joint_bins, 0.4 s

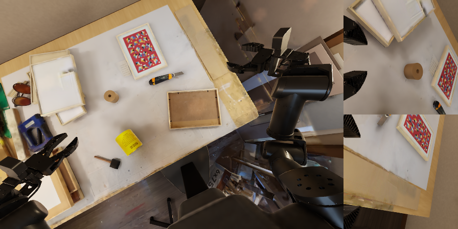R joints -2 -25 -30 -118 11 57 67, 482 -429 146, 75 32 -57, 40 -92 1, 105. L joints 13 48 28 -109 11 34 -64, 441 426 126, 57 -49 -66, -71 -70 -10, 45. Camera 286 -19 701, 10 -5 -99, -42 -91 0

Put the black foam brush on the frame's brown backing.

128 128 128 128 128 128 128 255 136 146 120 147 120 72 102 107
